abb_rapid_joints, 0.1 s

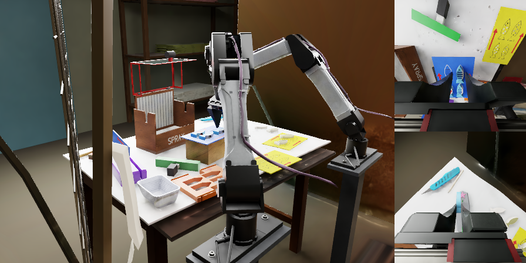R joints 12 129 105 -30 45 47, 548 -296 94, 56 -61 -57, -75 -66 -3, 11. L joints -43 129 122 -67 13 42, 341 -26 113, 4 -35 -94, -100 -6 -2, 33. Camera -345 777 427, 68 -67 -31, -71 -71 -1
T_ROB_R: MoveAbsJ [12.1,128.9,104.7,-29.7,45.4,46.5], vmax, fine, tool0;
T_ROB_R: g_MoveTo 11.3;
T_ROB_L: MoveAbsJ [-42.6,128.8,121.8,-67.1,13.3,42.2], vmax, fine, tool0;
T_ROB_L: g_MoveTo 33.0;

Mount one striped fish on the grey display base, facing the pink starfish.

T_ROB_R: MoveAbsJ [11.5,127.1,102.3,-28.2,45.0,45.6], vmax, fine, tool0;
T_ROB_R: g_MoveTo 0.0;
T_ROB_L: MoveAbsJ [-42.8,129.3,121.8,-67.2,13.2,41.5], vmax, fine, tool0;
T_ROB_L: g_MoveTo 31.9;
